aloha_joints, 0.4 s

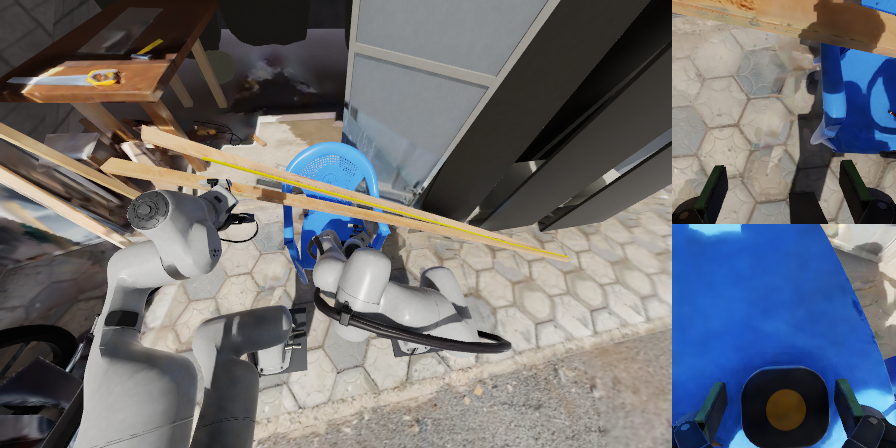R joints 89 52 -36 -129 138 184 -60, 405 -121 -10, 47 -19 -86, -21 -97 10, 90. L joints 5 -62 7 -162 2 126 10, 344 363 420, 45 0 -89, 0 -100 0, 91. Camera -14 77 1009, 47 -9 -88, -10 -99 5
[0.087, -1.088, 0.122, -2.819, 0.038, 2.196, 0.181, 1.00, 1.554, 0.913, -0.630, -2.256, 2.404, 3.213, -1.041, 0.99]

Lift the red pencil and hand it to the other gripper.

[0.087, -1.088, 0.122, -2.819, 0.038, 2.196, 0.181, 1.00, 1.598, 0.821, -0.644, -2.317, 2.398, 3.255, -1.050, 1.00]
